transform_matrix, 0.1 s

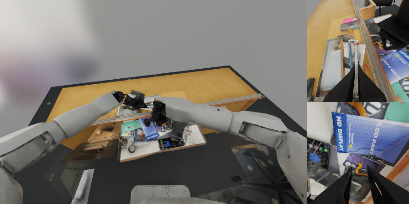R 516 24 54, -2 2 -100, 86 51 -1, 37. L 632 115 99, 12 -78 -61, -98 -2 -17, 7. Base. Camera 160 59 727, 63 0 -77, 0 -100 0
right matrix: -0.507 0.862 -0.020 0.516 0.862 0.507 0.022 0.024 0.029 -0.006 -1.000 0.054; gripper: 0.037
left matrix: -0.125 -0.985 0.121 0.632 -0.622 -0.017 -0.783 0.115 0.773 -0.173 -0.611 0.099; gripper: 0.007
base: 0.000 0.000 0.000

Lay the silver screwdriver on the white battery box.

right matrix: -0.507 0.862 -0.020 0.516 0.862 0.507 0.021 0.023 0.028 -0.006 -1.000 0.054; gripper: 0.038
left matrix: -0.126 -0.985 0.121 0.632 -0.622 -0.017 -0.783 0.114 0.773 -0.174 -0.610 0.099; gripper: 0.000
